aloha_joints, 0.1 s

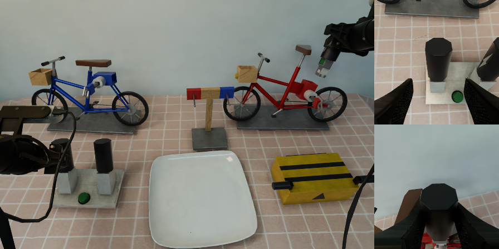R joints -10 118 -108 20 35 -5, 584 -356 239, 78 6 -62, -14 -96 -26, 36. L joints 11 75 -41 -21 30 27, 314 316 133, 53 -2 -85, -4 -100 0, 65. Camera 15 16 541, 70 1 -72, 0 -100 -2
[0.192, 1.316, -0.723, -0.373, 0.516, 0.478, 0.65, -0.178, 2.055, -1.885, 0.345, 0.619, -0.095, 0.36]

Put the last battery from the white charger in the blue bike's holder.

[0.192, 1.316, -0.723, -0.373, 0.516, 0.478, 0.66, -0.170, 2.098, -1.921, 0.342, 0.609, -0.098, 0.00]
